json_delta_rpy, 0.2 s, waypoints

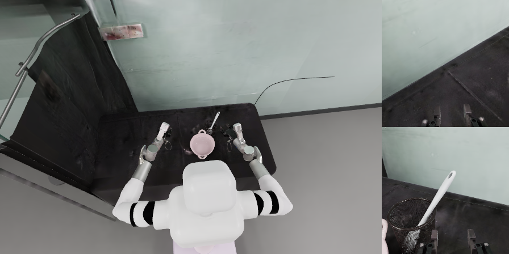R 564 -226 111, 91 37 -21, 38 -92 4, 43. L 585 163 127, 87 -34 -35, -43 -87 -24, 34. Camera -146 47 1271, 53 -3 -84, -8 -100 -1

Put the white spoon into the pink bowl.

{"right": {"position": {"x": 1.4, "y": -2.0, "z": 11.7}, "rotation": {"roll": 4.8, "pitch": 2.7, "yaw": 1.6}, "grip": 0.60}, "left": {"position": {"x": 2.1, "y": -38.4, "z": 14.3}, "rotation": {"roll": -0.7, "pitch": 4.9, "yaw": -2.5}, "grip": 0.48}}
